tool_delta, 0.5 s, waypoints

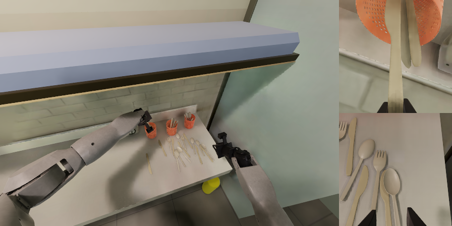R 299 689 407, -24 65 72, 95 -1 32, 25. L -177 647 595, -4 81 59, -84 29 -45, 12. Base. Camera 849, 0 70 72, 100 0 0

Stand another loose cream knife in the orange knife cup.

R500500500500500500501 L512503518500500499495 B500500500
